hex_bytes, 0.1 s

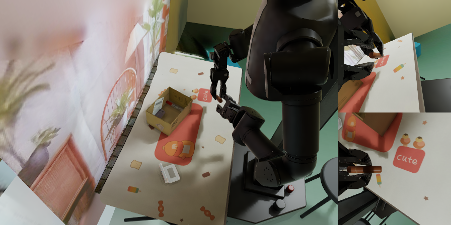R 254 1011 884, 5 95 -32, 99 -1 12, 20. L 261 982 834, -11 54 84, -43 73 -52, 38. Camera 1093, 0 79 61, 100 0 0

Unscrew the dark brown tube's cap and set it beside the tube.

800800800800800800E8E8017FA81E800800800989
